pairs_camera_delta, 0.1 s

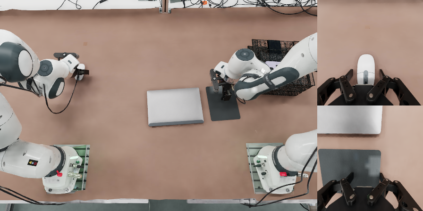R 363 -76 1100, 2 39 92, -8 -92 39, 88. L -478 -200 1145, 2 -12 99, 100 3 -1, 88. Camera 1022, -1 -32 -95

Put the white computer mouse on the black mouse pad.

L: position x=+0 y=+0 z=-2 rotation rx=+0.0 ry=+0.0 rz=-0.1
